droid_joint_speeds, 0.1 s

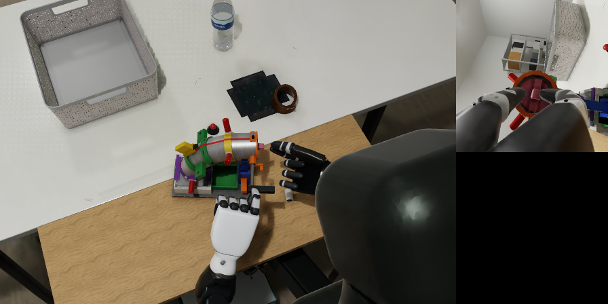R joints -30 -41 39 -35 118 -6 -58, 440 -102 179, 85 53 6, 12 -8 -99, 15, tips -22 58 215, -15 90 209, -21 60 145, -42 70 137, -64 81 133. L joints -6 7 -30 -9 105 2 38, 356 -23 178, 63 -77 -13, 5 -13 99, 11, tips 25 102 182, 18 136 181, 26 99 132, 45 106 120, 66 117 112. Camera -4 184 1107, 44 -18 -88, -38 -93 0

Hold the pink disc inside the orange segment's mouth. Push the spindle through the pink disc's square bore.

[0.06, -0.09, -0.04, -0.02, 0.05, 0.02, 0.07, 0.77, 0.000, 0.000, 0.000, 0.000, 0.000, 0.000, 0.000, 0.000, 0.000, 0.000, 0.000, 0.000, 0.000, 0.000, 0.000, 0.00, 0.00, 0.00, 0.00, 0.00, 0.00, 0.00, 1.00, 0.000, 0.000, 0.000, 0.000, 0.000, 0.000, 0.000, 0.000, 0.000, 0.000, 0.000, 0.000, 0.000, 0.000, 0.000]
